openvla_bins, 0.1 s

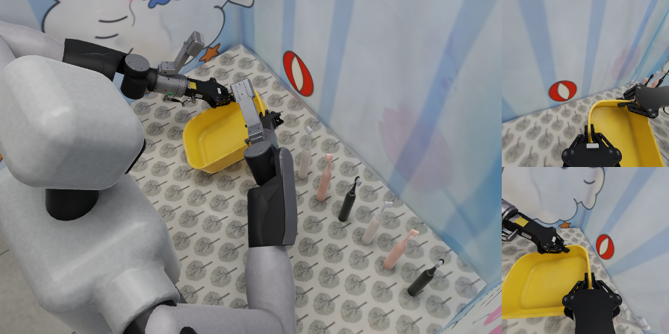R 34 -129 1179, 4 -46 89, 94 -29 -20, 7. L -45 -183 1247, 89 14 44, 18 78 -60, 6. Camera 1118, 0 -52 -85

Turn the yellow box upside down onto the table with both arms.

126 124 121 133 139 120 0 127 125 123 132 139 120 0
